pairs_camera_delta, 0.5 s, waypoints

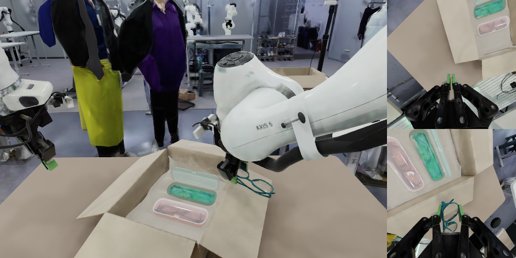R 124 122 699, 14 74 66, 67 -56 49, 46. L -353 86 627, 15 78 61, 82 25 -52, 7. Camera 565, -2 -90 -44

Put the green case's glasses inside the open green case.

R: position x=-74 y=-10 z=+26 rotation rx=+2.6 ry=-5.8 rz=-8.1 grip=-16 | L: position x=-18 y=-1 z=-4 rotation rx=+0.2 ry=-3.4 rz=-2.7 grip=-1
